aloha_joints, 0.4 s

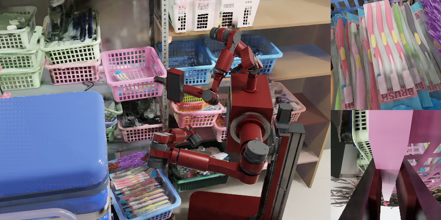R joints 51 124 135 91 77 -88 50, 460 -57 1123, 91 -42 0, -1 0 -100, 11. L joints -7 94 30 -113 -54 97 -145, 489 157 734, 69 28 -67, 38 -93 0, 88. Camera 191 1491 2012, 12 -82 -56, -99 -14 0
[-0.125, 1.640, 0.530, -1.964, -0.946, 1.694, -2.525, 0.96, 0.887, 2.167, 2.348, 1.588, 1.336, -1.540, 0.870, 0.12]

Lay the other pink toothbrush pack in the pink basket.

[-0.110, 1.639, 0.549, -1.957, -0.929, 1.687, -2.528, 0.97, 0.887, 2.167, 2.348, 1.588, 1.336, -1.540, 0.870, 0.00]
